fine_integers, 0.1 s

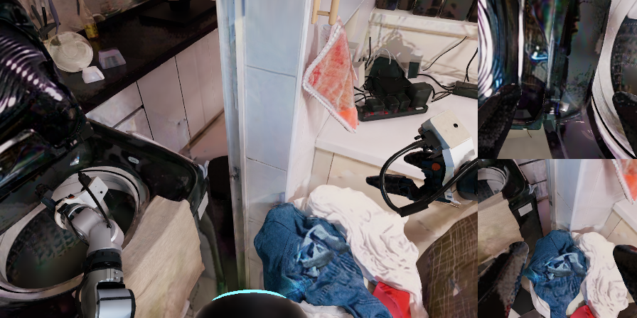R 323 -222 336, 70 47 -53, 55 -84 -1, 75. L 416 459 152, 56 77 -30, -4 -33 -94, 76. Camera -33 9 700, 73 3 -68, 1 -100 -4
32277,-22184,33617,-24198,-7162,-13330,7548,41608,45882,15202,-18562,4421,-5412,7579

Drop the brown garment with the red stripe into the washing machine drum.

32291,-22174,33621,-24195,-7184,-13359,7640,41530,45831,15239,-18643,4395,-5459,7626
